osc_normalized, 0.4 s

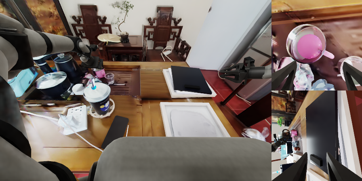R 497 -417 122, 57 69 -45, -10 -48 -87, 31. L 637 327 67, 55 -8 -83, -14 -99 0, 78. Base. Camera 64 60 432, 69 0 -72, 0 -100 0

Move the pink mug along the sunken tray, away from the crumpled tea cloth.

[-0.005, -0.003, -0.010, -0.004, 0.007, 0.000, 0.29, 0.000, 0.000, 0.000, 0.000, 0.000, 0.000, -0.73, 0.000, 0.000, 0.000]
